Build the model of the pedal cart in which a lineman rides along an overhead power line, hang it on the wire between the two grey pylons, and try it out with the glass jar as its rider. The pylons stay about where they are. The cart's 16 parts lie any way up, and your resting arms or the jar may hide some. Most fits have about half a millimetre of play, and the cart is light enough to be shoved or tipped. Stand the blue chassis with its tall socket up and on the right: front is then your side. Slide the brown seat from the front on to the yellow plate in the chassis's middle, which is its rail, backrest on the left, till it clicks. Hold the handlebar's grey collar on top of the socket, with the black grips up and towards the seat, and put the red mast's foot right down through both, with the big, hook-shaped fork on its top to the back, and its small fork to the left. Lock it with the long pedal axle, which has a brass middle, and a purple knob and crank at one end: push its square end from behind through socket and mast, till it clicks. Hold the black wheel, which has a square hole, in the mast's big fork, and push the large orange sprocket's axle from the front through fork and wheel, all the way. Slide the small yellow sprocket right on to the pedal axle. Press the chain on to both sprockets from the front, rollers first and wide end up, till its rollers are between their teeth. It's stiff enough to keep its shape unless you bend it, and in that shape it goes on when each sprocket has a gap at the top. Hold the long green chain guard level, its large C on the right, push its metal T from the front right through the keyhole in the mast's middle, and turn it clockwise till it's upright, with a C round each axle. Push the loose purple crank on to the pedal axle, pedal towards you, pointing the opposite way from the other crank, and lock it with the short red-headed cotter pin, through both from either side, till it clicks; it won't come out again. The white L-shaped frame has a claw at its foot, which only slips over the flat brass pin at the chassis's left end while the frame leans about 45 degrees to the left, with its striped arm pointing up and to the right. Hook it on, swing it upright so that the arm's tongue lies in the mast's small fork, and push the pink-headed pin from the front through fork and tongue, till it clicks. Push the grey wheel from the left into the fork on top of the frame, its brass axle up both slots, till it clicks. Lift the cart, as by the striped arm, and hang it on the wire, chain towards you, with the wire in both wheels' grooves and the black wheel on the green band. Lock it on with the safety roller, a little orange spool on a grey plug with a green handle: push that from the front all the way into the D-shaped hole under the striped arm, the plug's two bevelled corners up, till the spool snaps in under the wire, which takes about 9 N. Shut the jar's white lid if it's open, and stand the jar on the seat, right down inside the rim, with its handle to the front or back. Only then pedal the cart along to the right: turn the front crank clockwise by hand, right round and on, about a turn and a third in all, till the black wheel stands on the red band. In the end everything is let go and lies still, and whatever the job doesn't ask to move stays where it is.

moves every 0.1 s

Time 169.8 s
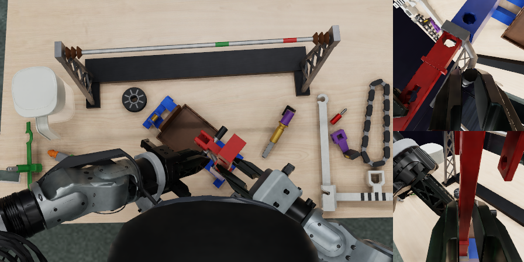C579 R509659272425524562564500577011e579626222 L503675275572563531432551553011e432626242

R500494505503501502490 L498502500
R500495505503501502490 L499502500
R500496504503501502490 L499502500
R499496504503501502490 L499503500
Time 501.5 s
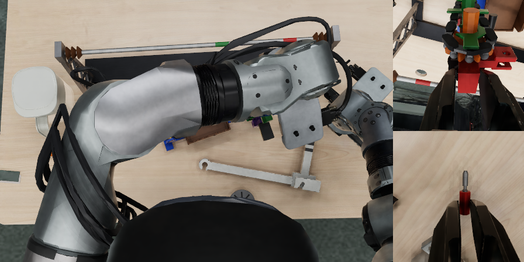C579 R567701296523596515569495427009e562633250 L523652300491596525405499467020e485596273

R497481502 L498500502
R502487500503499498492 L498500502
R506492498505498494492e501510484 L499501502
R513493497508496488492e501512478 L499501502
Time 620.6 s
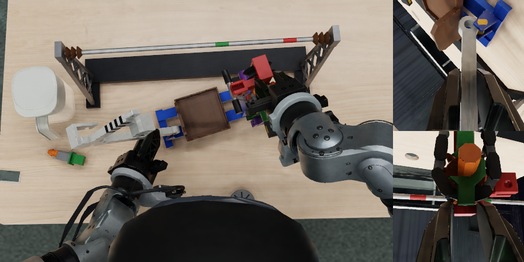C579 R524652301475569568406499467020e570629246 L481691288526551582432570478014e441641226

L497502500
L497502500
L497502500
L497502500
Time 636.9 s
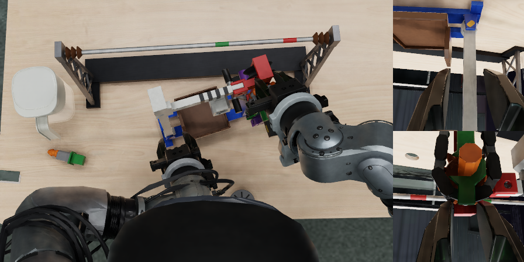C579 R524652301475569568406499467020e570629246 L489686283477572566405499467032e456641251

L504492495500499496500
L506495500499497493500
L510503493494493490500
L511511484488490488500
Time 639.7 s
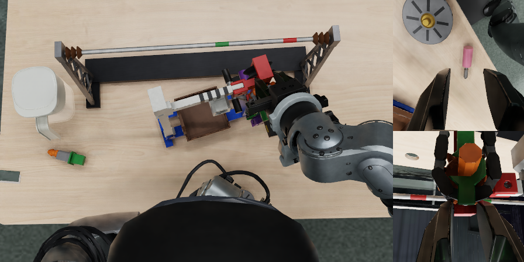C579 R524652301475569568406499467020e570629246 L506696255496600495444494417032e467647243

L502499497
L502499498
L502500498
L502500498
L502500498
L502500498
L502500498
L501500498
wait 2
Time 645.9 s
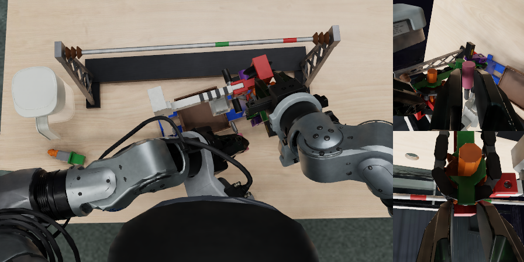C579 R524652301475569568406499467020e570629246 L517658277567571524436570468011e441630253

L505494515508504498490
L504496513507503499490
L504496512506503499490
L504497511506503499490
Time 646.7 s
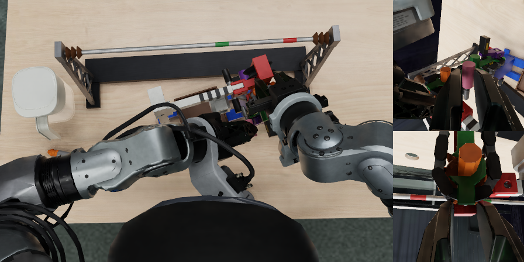C579 R524652301475569568406499467020e570629246 L520658282570567525436575480011e443629255

L500497505
L500497505
L500497504
L500497504
L500497504
L500497504
L500497504
L500497503
L500498503
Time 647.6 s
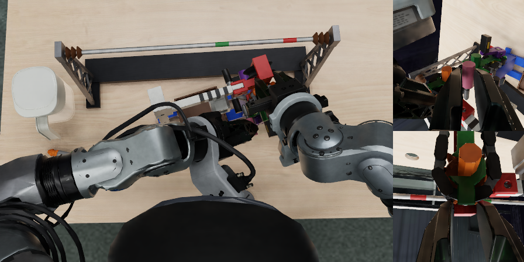C579 R524652301475569568406499467020e570629246 L520658282570566526436575481011e443629255

L500498502
L500498502
L500499502
L500499502
L500499502
L500499502
L500499502
L500499502
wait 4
L499498502499501500490
L497498505497502500490
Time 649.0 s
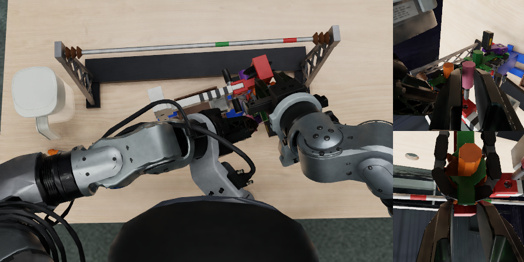C579 R524652301475569568406499467020e570629246 L520657284570566526436575482011e443628256

L497499503497501500490
L497501503
L498500503
L498501503
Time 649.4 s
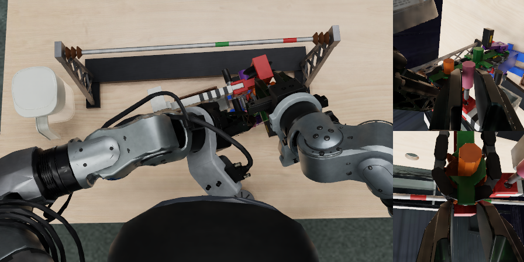C579 R524652301475569568406499467020e570629246 L519657285570567525436575481011e443627257

L498501503
L498501501
hold
hold
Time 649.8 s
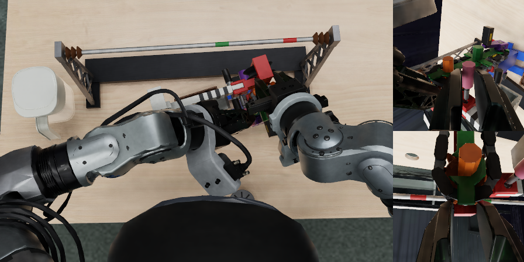C579 R524652301475569568406499467020e570629246 L519657285570567525436575481011e443627257

hold
hold
hold
hold
hold
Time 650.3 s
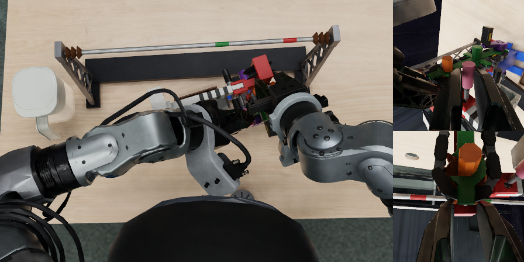C579 R524652301475569568406499467020e570629246 L519657285570567524436574480011e443627257

L500499500
L500498500
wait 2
L500500501
hold
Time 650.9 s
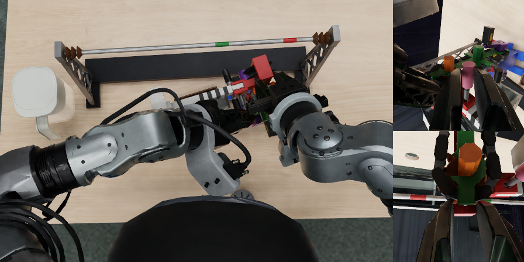C579 R524652301475569568406499467020e570629246 L519656285571567524436575480011e442627257

L499500502
L499501503
L499501504
L499500504
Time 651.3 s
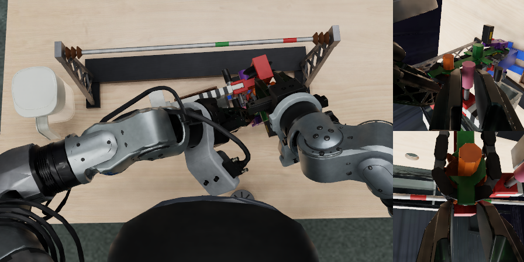C579 R524652301475569568406499467020e570629246 L518657286570567524436574480011e443627257

L499500503
L499500504
L498500505
L498500505
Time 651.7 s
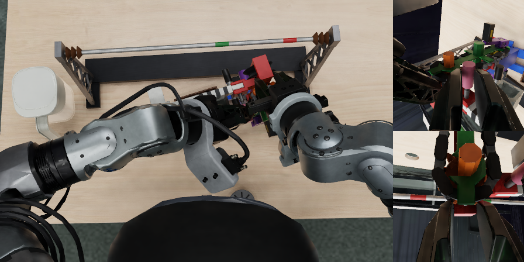C579 R524652301475569568406499467020e570629246 L518656287571567524436574481011e443626257

L499500503
L499500503
L499500503
L499500503
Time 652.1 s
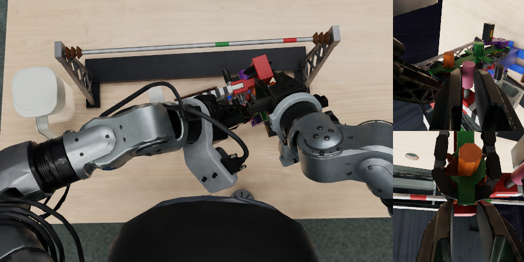C579 R524652301475569568406499467020e570629246 L518656287571567523436574481011e442626257

L499500503
L499500503
L499500503
hold
hold
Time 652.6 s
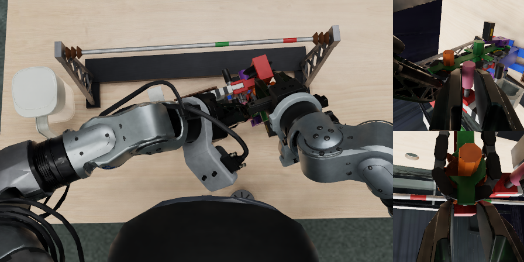C579 R524652301475569568406499467020e570629246 L518656288571567524436574481011e443626258

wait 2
L500501501500500501490
L499501502
L499501503
L499501503
L499501503
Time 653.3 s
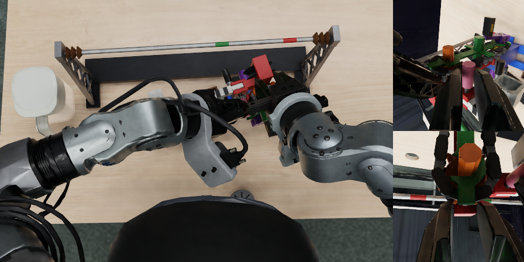C579 R524652301475569568406499467020e570629246 L518657289570567524436574481011e443626258

L499500502
L499500502
L499501502
L499501503
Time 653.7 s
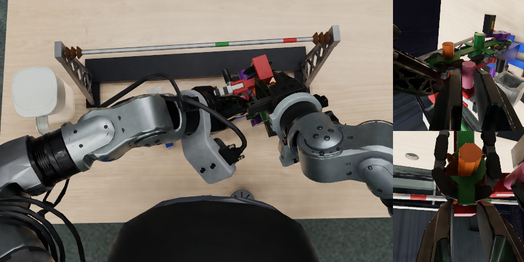C579 R524652301475569568406499467020e570629246 L517657290570567524435574481011e443625258

L499500503
L499500503
L499500502
L499500501
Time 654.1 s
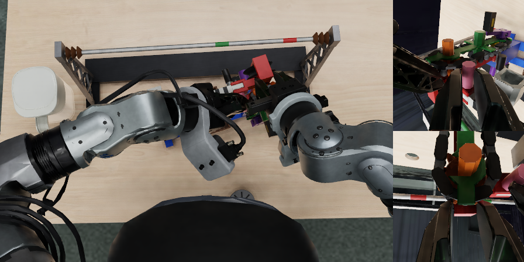C579 R524652301475569568406499467020e570629246 L517657291570567524435574481011e443625259

L499500502
L499500503
L498500504
L498500504
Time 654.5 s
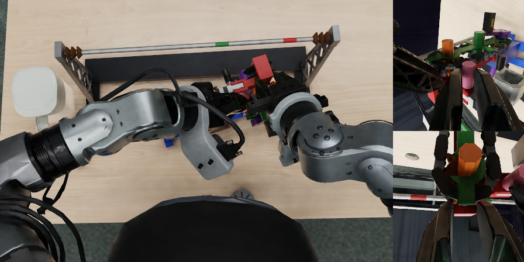C579 R524652301475569568406499467020e570629246 L517657291570567523435574481011e443625259

L499500503
L499500503
L499500503
L499500503
L499500503
L499500503
L499500502
L500500501
L500500500500500501490
L500501500500500501519
L499501500499500501519
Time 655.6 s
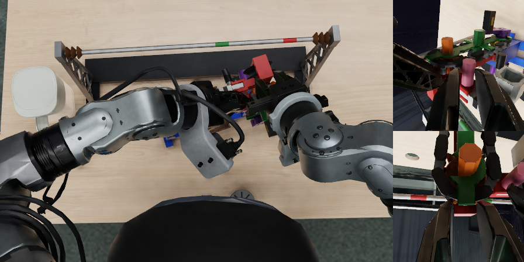C579 R524652301475569568406499467020e570629246 L517657291570568523435574481015e443624259

L500501499500500500514
L501501496
L501501496
L501501495
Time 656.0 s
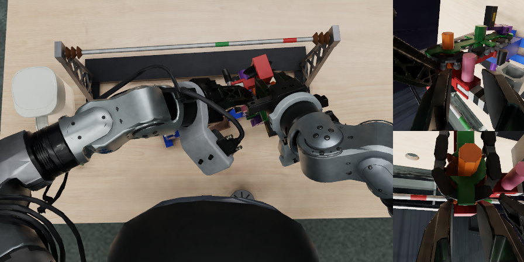C579 R524652301475569568406499467020e570629246 L516656293570567525436574480029e443624259

L501501495
L500501494
L500500494
L497497493
L495495493
L490492491
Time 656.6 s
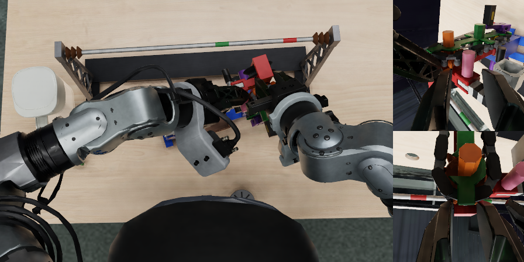C579 R524652301475569568406499467020e570629246 L515655292570567525435574481029e442623259

L488489490
L489489489
L493491488498503500500
L498495490498503500500
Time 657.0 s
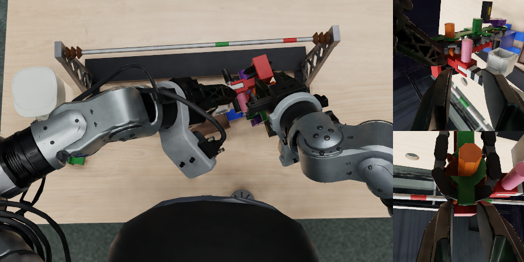C579 R524652301475569568406499467020e570629246 L510651291569567526435574480029e438620256

L500499492498503500500
L501501493498503500500
L501501493498503500500
L501502495
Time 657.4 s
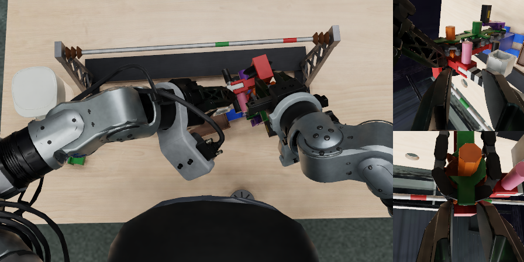C579 R524652301475569568406499467020e570629246 L510651291570567525435574480029e437620256

L501502495
L501502495
L501501495
L501501495
L501501495
L501501495
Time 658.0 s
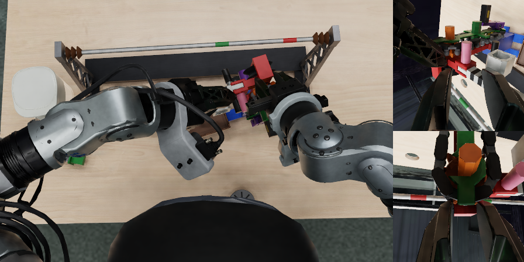C579 R524652301475569568406499467020e570629246 L510651291570568524435574480029e437620256

L501501495
L501501496
L501501497
L501501498
L501501498
L501501498
L500501498
L500501498
L501501498
hold
L501501498
L501501498
L501501498
L501501498
L501501498
R500501499
R500500499500500500519
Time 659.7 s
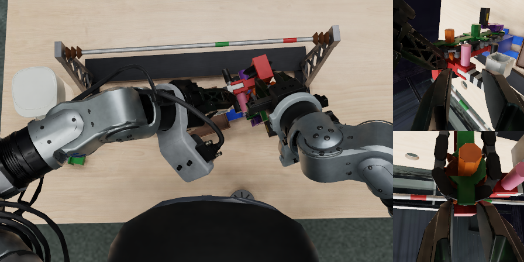C579 R524652300475569568406499467021e570629246 L510651290570568523435573481029e437620256

R500500499500500500519
R500500500500501500515
R501497503
R501497503
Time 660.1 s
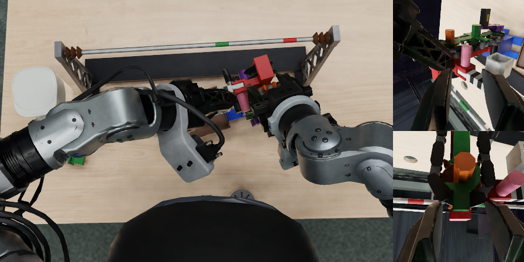C579 R523653299475571566406499465038e570629246 L510651290570568523435574481029e437620256

R501497503
R501497503
R501496502
R501496501
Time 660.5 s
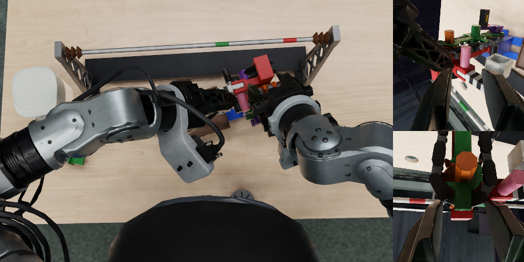C579 R524653299475570567406499466038e570629246 L510651289570568523435573481029e437620256

R501493498
R503490496
R505487492
R506484489
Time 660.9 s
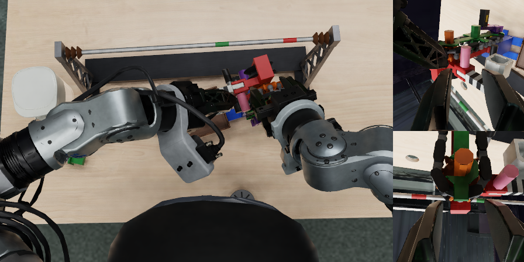C579 R524650297475570567406499466038e571628245 L510651289570568523435573481029e437620256

R505485489
R504487491
R507490490498502504500
R510491488495503506500
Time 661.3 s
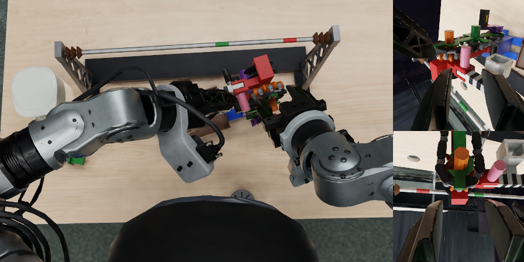C579 R526647293474571565406497467038e575626243 L510651289570568523435573481029e437620256

R514490483490506509500
R516489480486508511500
R515490478484509512500
R512491479484510512500
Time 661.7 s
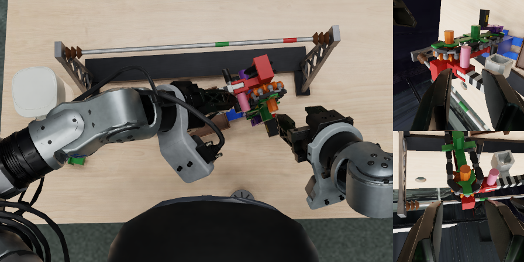C579 R532645285472579555404481477038e580621237 L510651289570568523435573481029e437620256

R509494481484511512500
R508496482484511511500
R507498484484512511500
R506500485484512510500e508486487
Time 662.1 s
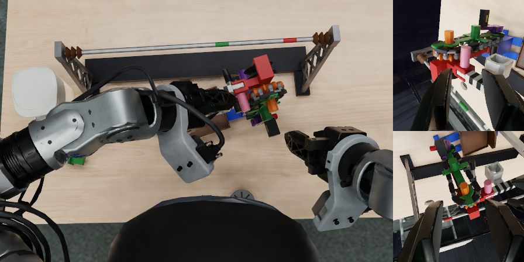C579 R534644278467585542406466495038e583618232 L510651289570568523435573481029e437620256

R505503487484513509500e507487489
R504506488483513508500
R500509489483514509500
R501512489483514507500
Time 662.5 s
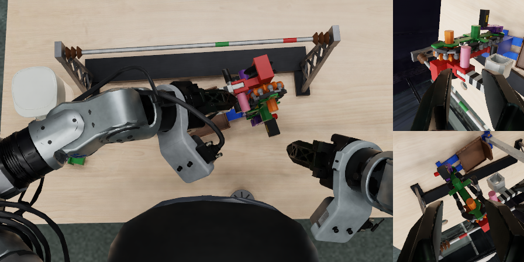C579 R534647273463588530411458516038e584615229 L510651289570568523435573481029e437620256

R499515489482514507500
R498517489482514506500e501497498
R497521489481514506531e501498500
R496524489481515505531
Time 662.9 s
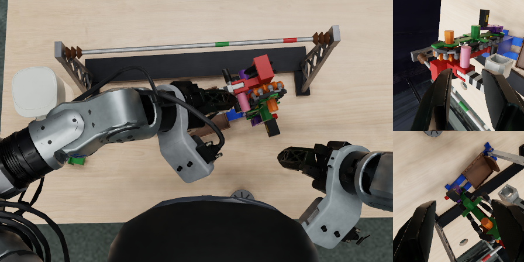C579 R533653269460590517418457538059e584616228 L510651289570568523435573481029e437620256

R495527490481515504517
R494528491482515503500
R495531492482514502500
R495534492482514501500e493512504
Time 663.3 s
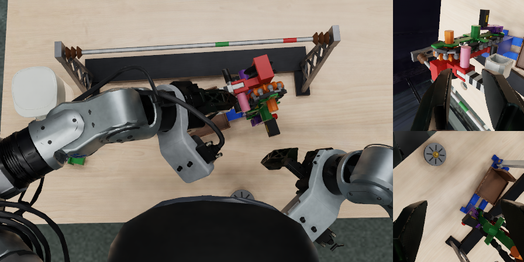C579 R530662265456590504429463560068e581622229 L510651289570568523435573481029e437620256

R495537493482514500500e492512506
R494539492482515500500
R493541492483515500500
R495542492483514499500
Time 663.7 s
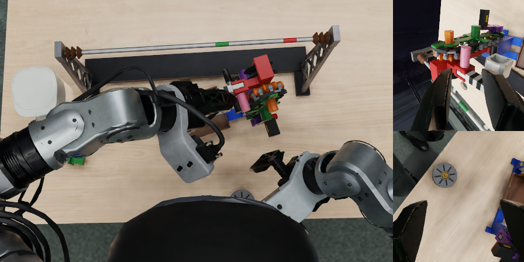C579 R526675263453588492442476578068e578627230 L510651289570568523435573481029e437620256

R498531495488509498500
R499529495490508498500
R499527495491507498500
R498528496490507498500
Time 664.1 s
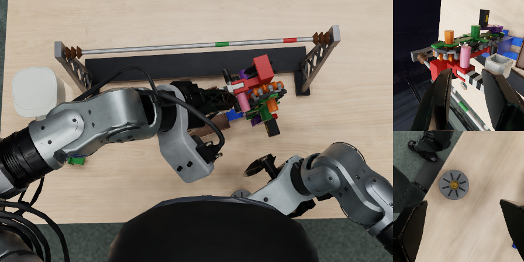C579 R524685261453587485450488586068e573632231 L510651289570568523435573481029e437620256

R499522497492506498500
R500519497494505498500
R500515497495504499500
R500513498496503499500
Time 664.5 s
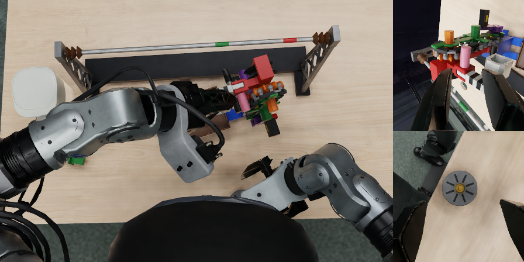C579 R524692260452586481455495589068e571635232 L510651289570568523435573481029e437620256

R500511498497502499500
R499509498497501499500
R499506499
R500506499498501500500
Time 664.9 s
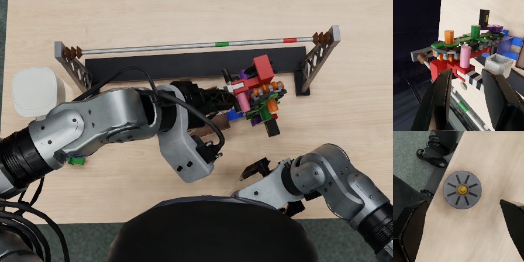C579 R523694259453586479457498590068e569636233 L510651289570568523435573481029e437620256

R500507499
R499507499498501500500
R498504499
hold
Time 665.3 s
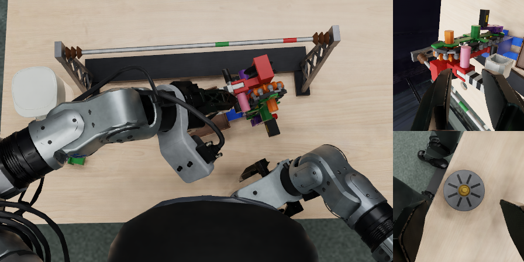C579 R523697259452585478458500591068e568636233 L510651289570568523435573481029e437620256

hold
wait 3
R497506499499501498500
R494512497
R496512497
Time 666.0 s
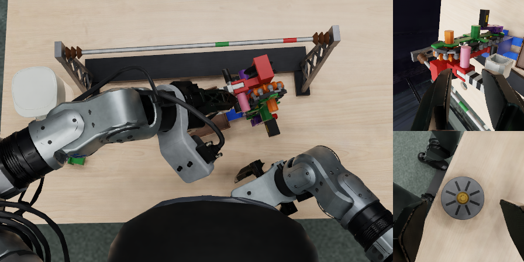C579 R521699258452585478459501591068e566637234 L510651289570568523435573481029e437620256

R498511497
R497510498
R496510498500499498500
R498509497
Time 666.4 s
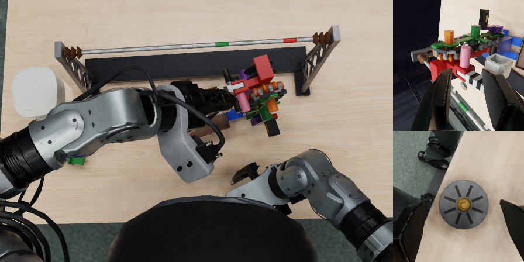C579 R519702258454586477459502591068e564639234 L510651289570568523435573481029e437620256

R498508497
R499508498
R498506498
R499505498
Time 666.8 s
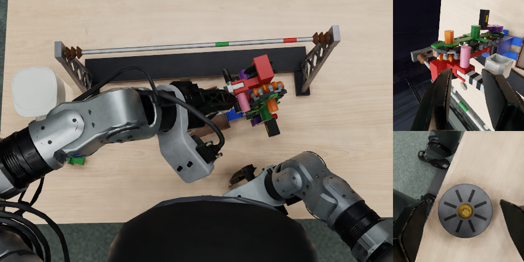C579 R519704257454586477459502591068e563639235 L510651289570568523435573481029e437620256

R499504498
R500503499
hold
R500501499500499500460
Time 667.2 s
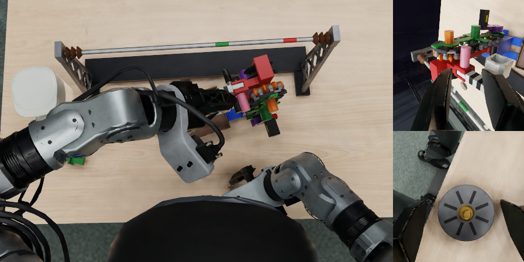C579 R519705257454586477459502591061e563640235 L510651289570568523435573481029e437620256

R500501499500499500460
R500500499500499500460
R500500500501499500460
R500500500501499500460
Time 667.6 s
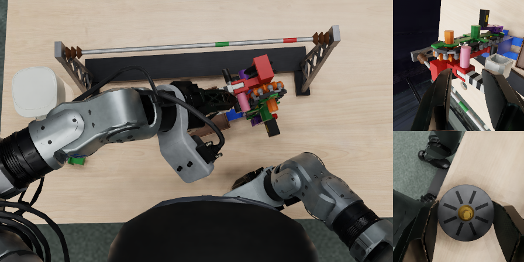C579 R519705257454586477459502591046e563640235 L510651289570568523435573481029e437620256

R500500500501499500460
R500500499
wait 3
R500496499 L497490499494495499500
R500492499500500500490 L495480498487491497500
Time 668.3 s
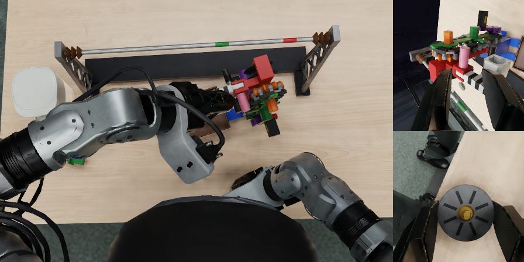C579 R518704257454586478458501591046e563639234 L510650289569569522435572476029e437620256

R500485499 L493472497483488495500
R501480501 L493470497482487494500
R500480501 L492472496481488493500
R499482501 L492473495481488492500
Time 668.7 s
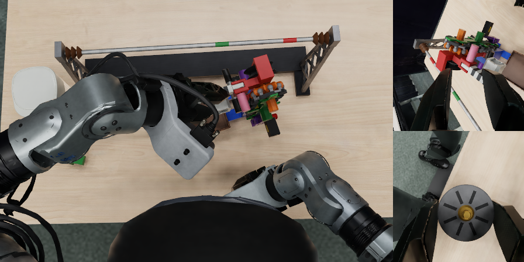C579 R519698257455586478458501591046e565638232 L507641287571569517445568451029e435617255

R497485501503501502490 L491475495482488491500
R495488502507501504490 L491477494482488491500
R490486504512501507490 L491481493482489491500
R487483508516500508490 L491483493481489490500
